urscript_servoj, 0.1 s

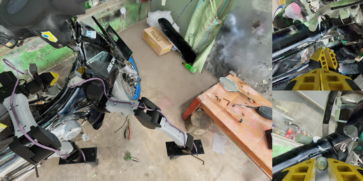R joints 65 141 117 47 42 -47, 381 234 312, 90 34 29, 16 -85 49, 15. L joints 35 79 78 -51 76 -17, 325 343 337, 68 -71 -19, -14 -39 91, 0. Camera -139 -36 908, 52 -2 -85, -7 -100 -2
servoj([1.1305, 2.4543, 2.0356, 0.8155, 0.7283, -0.8144]) # right
rq_move(215) # right
servoj([0.6142, 1.3801, 1.3594, -0.8951, 1.3260, -0.2887]) # left
rq_move(255) # left

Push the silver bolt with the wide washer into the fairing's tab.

servoj([1.1258, 2.4696, 2.0518, 0.8138, 0.7326, -0.8149]) # right
rq_move(255) # right
